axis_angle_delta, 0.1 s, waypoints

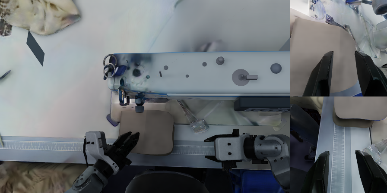R 144 -77 66, -7 78 -62, 100 7 -2, 33. L 167 119 75, 73 -50 -46, -4 -70 71, 28. Camera 152 3 861, 15 11 -98, 5 -99 -10

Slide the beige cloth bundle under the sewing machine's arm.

right position: 0.0 0.0 0.0; rotation: 0.60 0.44 -0.66 0.4; gripper: 3.4
left position: 0.0 3.2 0.1; rotation: 0.51 0.24 -0.83 2.3; gripper: 2.8
